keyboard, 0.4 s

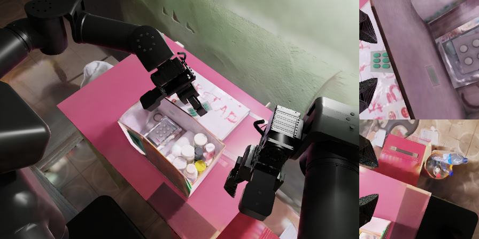R 145 659 169, -7 98 -18, -91 1 40, 44. L 61 807 530, 37 91 16, -41 0 91, 56. Camera 876, -1 86 51, 100 1 0

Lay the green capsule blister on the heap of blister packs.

L> f10 s1 q1 x1
